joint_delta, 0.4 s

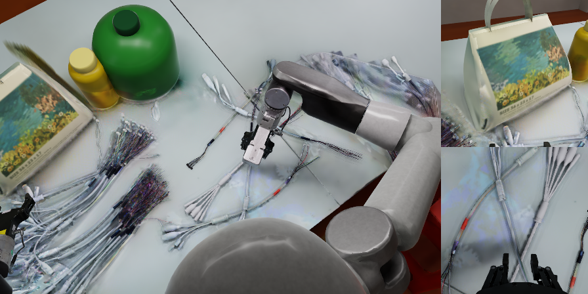R joints 45 70 -57 -97 5 -11 79, 333 -276 94, -14 35 -93, 85 51 6, 32. L joints -15 31 -3 -95 -15 54 -28, 567 317 169, 78 -24 -58, -29 -96 0, 69. Camera 108 2 1091, 28 -20 -94, -59 -81 0

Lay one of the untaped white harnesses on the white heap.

R624477348533506422502499
